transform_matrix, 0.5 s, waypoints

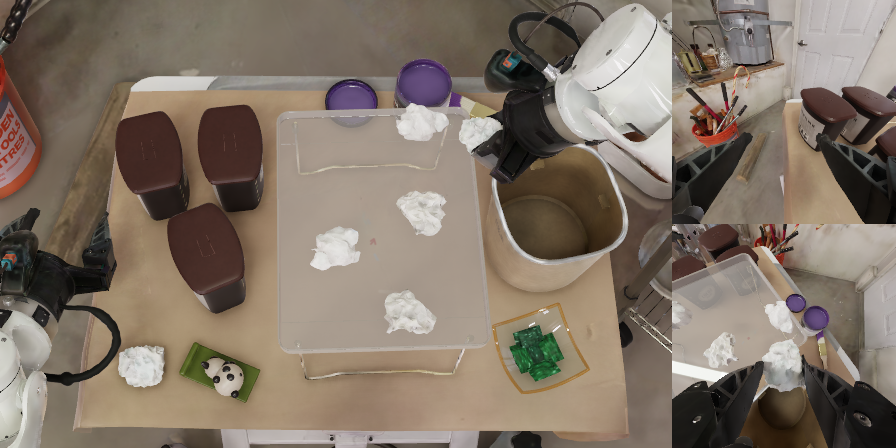R 543 -159 195, 28 34 -90, 83 -56 4, 41. L 495 315 99, 88 -12 -46, -11 -99 5, 85. Camera 84 19 1054, 39 -1 -92, -3 -100 0
right matrix: 0.483 0.831 0.277 0.543 0.757 -0.555 0.345 -0.159 0.440 0.043 -0.897 0.195; gripper: 0.041
left matrix: 0.463 -0.106 0.880 0.495 -0.006 -0.993 -0.116 0.315 0.887 0.049 -0.460 0.099; gripper: 0.085

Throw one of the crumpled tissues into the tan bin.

right matrix: 0.502 0.817 0.284 0.496 0.707 -0.577 0.409 -0.241 0.498 -0.004 -0.867 0.154; gripper: 0.027
